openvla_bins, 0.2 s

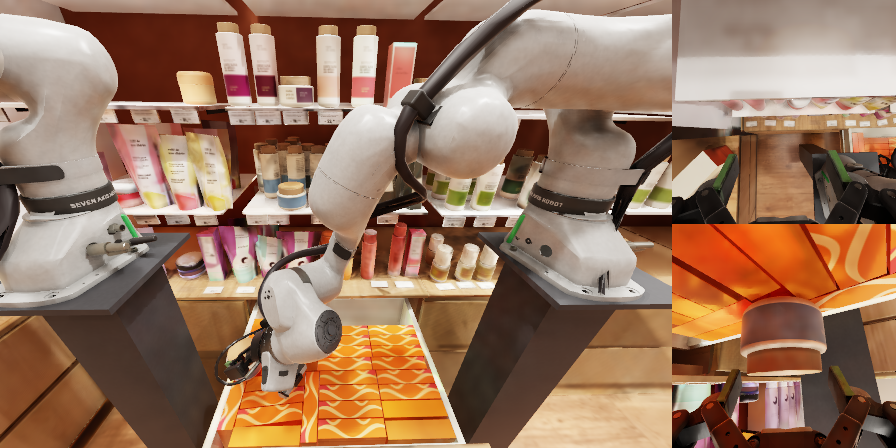R -242 330 619, -67 42 61, -46 40 -79, 91. L -699 -354 432, -1 55 84, 100 -2 3, 91. Camera 851, 1 -89 -46

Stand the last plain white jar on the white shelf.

126 128 129 128 128 128 254 128 128 128 128 128 128 255
